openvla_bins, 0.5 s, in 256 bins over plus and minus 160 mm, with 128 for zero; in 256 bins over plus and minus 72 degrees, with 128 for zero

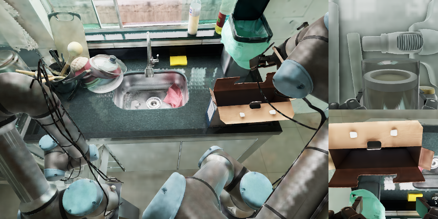R 353 -148 669, 0 6 100, -100 3 0, 88. L -496 306 1085, 2 53 85, -100 3 0, 80. Camera 917, -2 -53 -85

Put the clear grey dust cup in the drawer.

128 128 128 128 128 128 255 128 136 142 128 128 128 115
